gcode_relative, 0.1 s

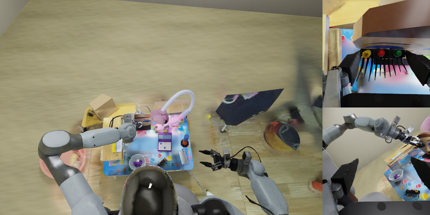R 261 -242 289, 27 96 11, 81 -17 -56, 82. L 563 143 101, 52 1 -85, 1 -100 0, 69. Camera 42 -32 1288, 47 -2 -88, -7 -100 -1

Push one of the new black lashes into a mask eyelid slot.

T2 G91 G1 X0.0 Y0.0 Z0.0 A0.0 B0.0 C0.0 S78.9
